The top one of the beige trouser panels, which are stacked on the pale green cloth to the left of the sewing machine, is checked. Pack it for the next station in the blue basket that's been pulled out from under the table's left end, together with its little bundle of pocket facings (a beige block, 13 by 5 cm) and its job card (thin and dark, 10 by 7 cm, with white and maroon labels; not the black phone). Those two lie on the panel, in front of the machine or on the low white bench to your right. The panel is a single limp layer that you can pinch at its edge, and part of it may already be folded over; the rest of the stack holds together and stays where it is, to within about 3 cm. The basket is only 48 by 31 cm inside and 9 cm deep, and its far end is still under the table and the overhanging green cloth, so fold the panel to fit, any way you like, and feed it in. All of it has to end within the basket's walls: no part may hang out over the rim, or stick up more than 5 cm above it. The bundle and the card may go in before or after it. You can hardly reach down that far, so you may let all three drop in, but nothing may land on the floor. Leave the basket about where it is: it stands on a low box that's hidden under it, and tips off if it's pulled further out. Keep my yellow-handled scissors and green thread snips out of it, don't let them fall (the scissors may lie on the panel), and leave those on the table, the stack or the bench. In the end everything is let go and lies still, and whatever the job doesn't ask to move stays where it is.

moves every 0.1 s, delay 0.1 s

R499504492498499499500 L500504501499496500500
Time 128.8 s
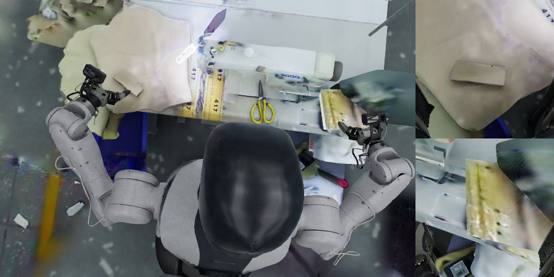C586 R638769288483559579598501521121e601753178 L418761320540555573587501451121e420750206

R497508484496497498500 L499508503498493500500
R494517467491494497491 L500515505497486499490e515506493
R493524453488492495491e505474460 L499522507495479500490e524509493
R493528444486492494488e504467455 L502527506494478500486
R491531440483491493492 L503525508495477499491
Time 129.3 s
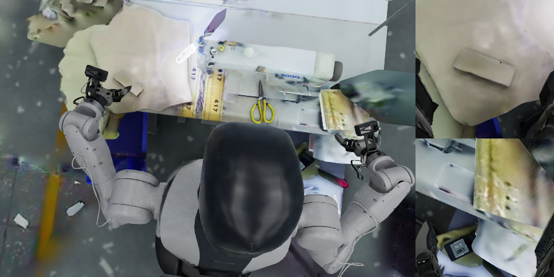C586 R635776273479569570595498530112e602747168 L415769323520560577597500476110e428753205

R491530441484490493489 L503524510495476498487
R491530442486490494492 L504525510494476498491
R493532442487490494491e511442460 L505524509493477498488
R493533440486488493494e518434465 L506524509493478497492
R492536438485485493493 L505523509491478496491
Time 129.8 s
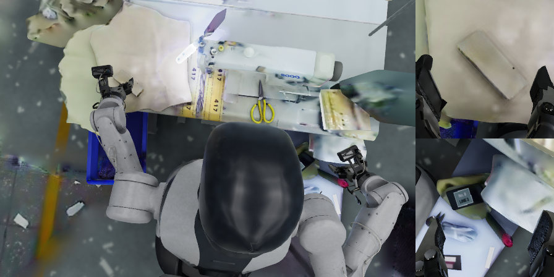C586 R632791245479585548588495547097e602729151 L414783327485570570598498522092e445759211

R492536441487485493495 L505522508490478495494
R494537442489485493495e504467490 L506518509490479494493
R494538443490484494500e506471494 L506519507489479493500
R496539443491483494500 L505516507488480492500
R497539446492482494500 L506515507488481491500
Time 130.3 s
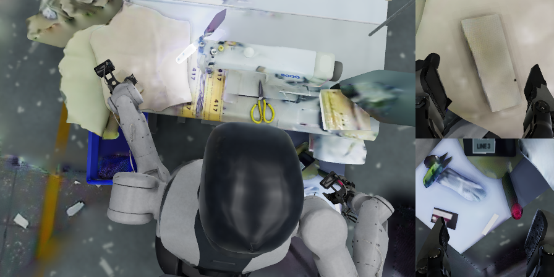C586 R630810217483595526570494572089e607709144 L414795329468584544580499561082e454760226

R498540446492482493500e518480506 L505510507490484492500
R498540447493481493500e517486508 L504508505491487492500
R497541446493479494500 L502505503494491494500e515492527
R498542448493479494500 L500502503496494497500e524491523
R498545452494478494500e509515509 L504502502498497497500
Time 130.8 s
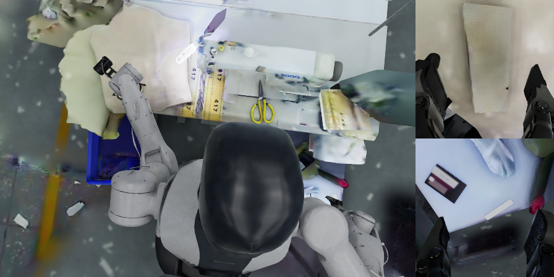C586 R631830191491599510539494592089e613704147 L415800330470593521563502578082e458757243

R498547457495476495500e507523510 L503500502
R498548466496475495500
R498548472497474496500 Le511497503
R498548481498473497500 Le513497504
R499547486499474497500 L502500501
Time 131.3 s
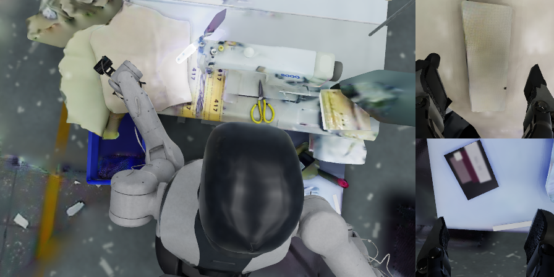C586 R630854171498600501493499600089e617715153 L415800331472594520562502579082e463756246

R499541495500478498500
R499535498500481499500
R499524501500487500500e506520521
R499515501500493500500e509512518 Le511497503
R503506501500495499500 Le510497503
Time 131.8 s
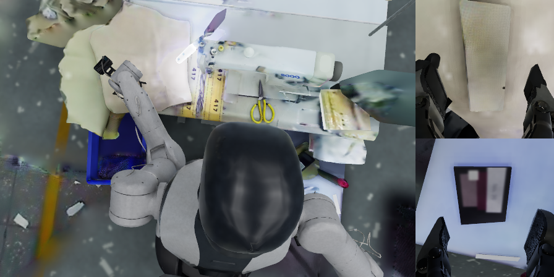C586 R629871168500600500460500592089e617730162 L415800331472594520562502579082e465755247

R502502501 L502500501
R501500501
hold
hold
hold
hold
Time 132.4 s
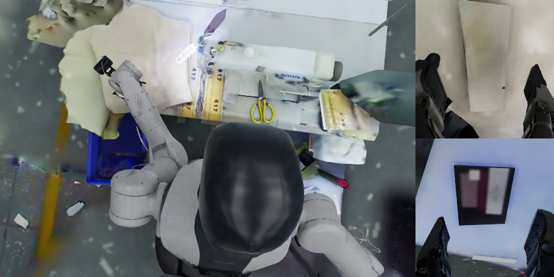C586 R630872168501600500458500591089e618731164 L415800331472594520561501579082e466755248

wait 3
L500502500
L500505500
L501506499
L501507499
L500508498500499500500
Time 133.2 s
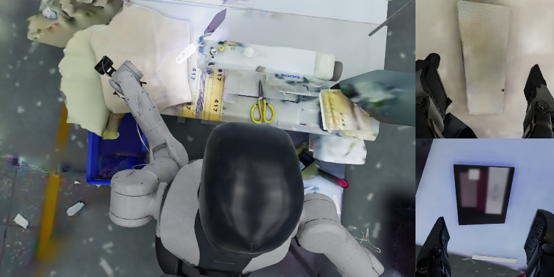C586 R630872168501600500458500591089e618731164 L415801331472594520562501579082e467754247

L500507498
L500507498
L500508499
L500508498e504499499
L500507498e504499499
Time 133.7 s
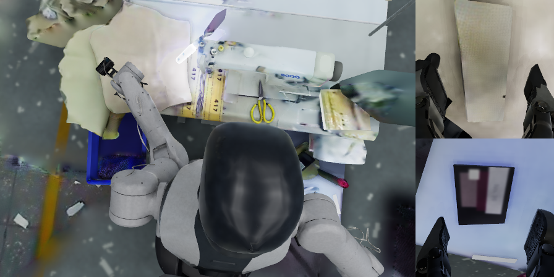C586 R630872168501600500458500591089e618731164 L415805331471594520561501579082e467755247

L501506500
L501504500
L501505500
L500506500
L500506499
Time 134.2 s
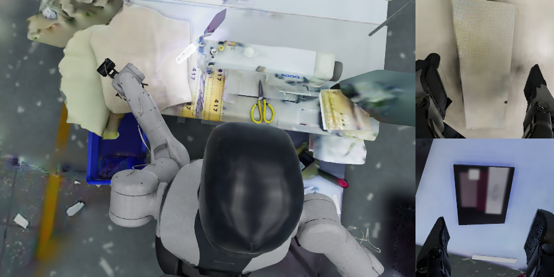C586 R630872168501600500458500591089e618731164 L415807331472594520561501579082e468754247

L500505499
L499506498
L499506498
L500507498
L500500500
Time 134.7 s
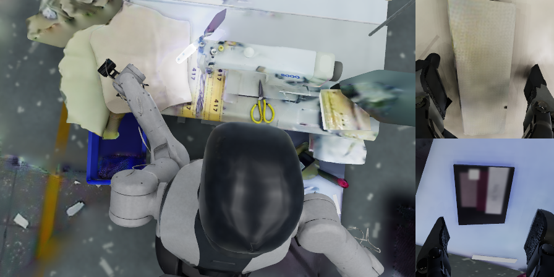C586 R630872168501600500458500591089e618731164 L415809332471594521561501579082e468754247

L500500500500500500500
hold
hold
L500501499
L500500499
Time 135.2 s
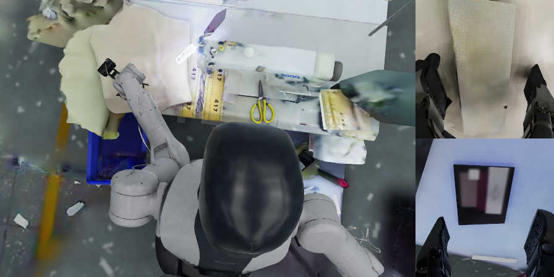C586 R630872168501600500458500591089e618731164 L415809332471593521561501579082e468754247

L500500499500500500460
L500500499500500500460
L501501499499500500460
L502502498499500499460
L501502499500500499460
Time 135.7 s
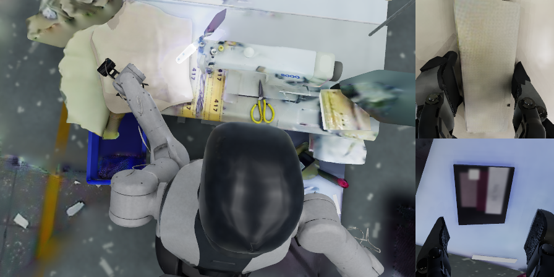C586 R630872168501600500458500591089e618731164 L415808332471593521561501579052e468755247

L501502499500500500460
hold
hold
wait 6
R501502500500502500500
R502505499
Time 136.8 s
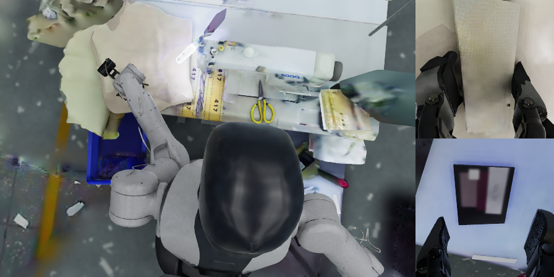C586 R630872168501600500458500591089e618731164 L415808332471593521561501579052e468755247

R502506499499503501500
R501506499499503501500e502506508
R502506499500503500500e503506509
R503505499
R503505499500502500500
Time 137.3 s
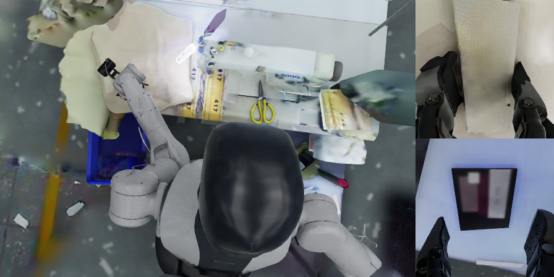C586 R631875168500600500462500592089e618734167 L415808332471593521561501579052e468755247

R501507500
R499506499
R499506500
R499506499
R499505500
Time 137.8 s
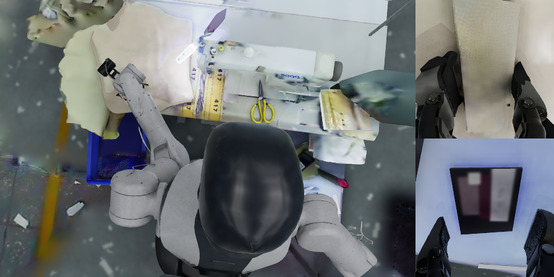C586 R632878168501600500463500593089e617737168 L415808332471593521561501579052e468755247

R498505500
R498506500e500506507
R498505499e501504507
R501505500
R502505500
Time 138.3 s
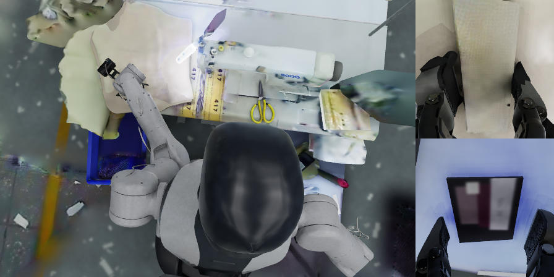C586 R632880168500600500464500593089e616739171 L415808332471593521561501579052e468755247

R499505500
R500500500
R500500500
R500498497
R499497499
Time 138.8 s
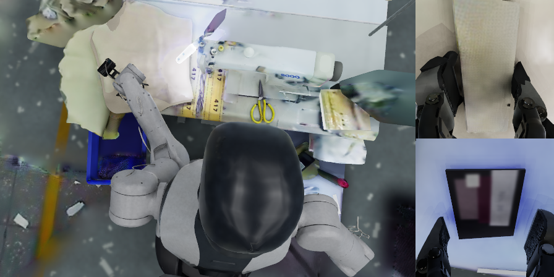C586 R633880168500600500463500593089e616739171 L415808332471593521561501579052e468755247

R500498499e501497498
hold
R499500498
R499500497
R499500497
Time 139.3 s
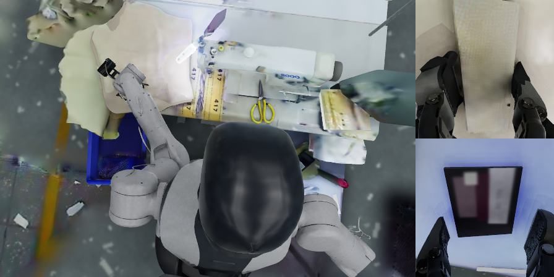C586 R633879169500600500463500593089e617739171 L415808332471593521561501579052e468755247

hold
hold
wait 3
R500500500500499500491
R500501500500499500491
R500501500500500500494
